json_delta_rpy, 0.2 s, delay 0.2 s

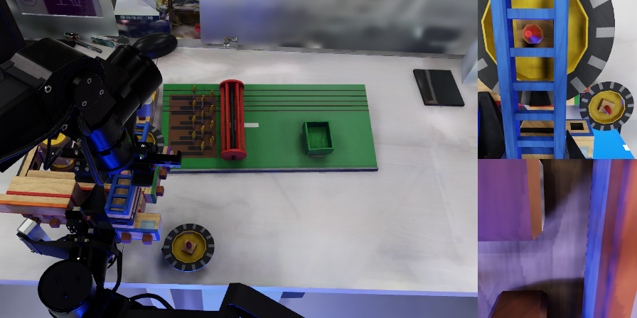R 320 214 112, 100 8 1, -1 2 100, 31. L 311 162 178, 18 -1 -98, 2 -100 1, 31. Camera -1 -2 701, 57 1 -82, 8 -100 4

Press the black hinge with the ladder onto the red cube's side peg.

{"right": {"position": {"x": 0.4, "y": 1.0, "z": 5.5}, "rotation": {"roll": 0.3, "pitch": -0.1, "yaw": 0.0}, "grip": 0.00}, "left": {"position": {"x": -0.8, "y": 0.2, "z": -3.5}, "rotation": {"roll": 0.3, "pitch": 0.3, "yaw": 0.1}, "grip": 0.00}}
